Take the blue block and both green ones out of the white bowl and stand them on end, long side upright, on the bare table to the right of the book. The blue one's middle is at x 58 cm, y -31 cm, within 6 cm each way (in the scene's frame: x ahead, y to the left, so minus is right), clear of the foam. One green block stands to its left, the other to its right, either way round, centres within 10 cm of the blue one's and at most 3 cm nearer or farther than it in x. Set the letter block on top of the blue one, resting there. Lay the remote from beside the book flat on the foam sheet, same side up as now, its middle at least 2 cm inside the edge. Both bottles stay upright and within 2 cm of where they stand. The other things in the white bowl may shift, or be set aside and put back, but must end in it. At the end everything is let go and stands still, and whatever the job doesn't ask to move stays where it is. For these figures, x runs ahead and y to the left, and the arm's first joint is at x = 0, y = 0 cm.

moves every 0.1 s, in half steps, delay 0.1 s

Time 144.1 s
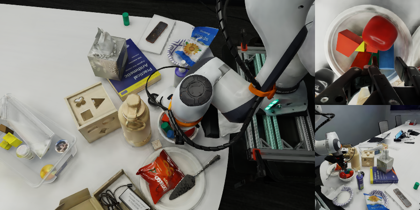C563 R516696324497599513494513401034e580542354

R493556490
R491548489
R486542488
R483536486
R485536487
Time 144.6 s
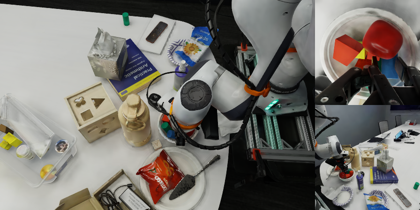C563 R517702325497599513494513401034e574544354

R486532485
R486528488
R488524489
R486520488
R485518490
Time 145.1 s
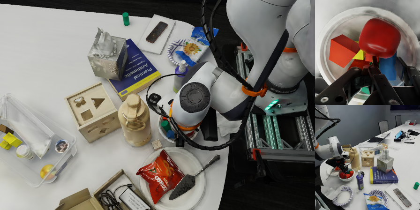C563 R516704324497599513494513401034e571545354

R485518490
R489518492
R493514493
R495508494
R498502496
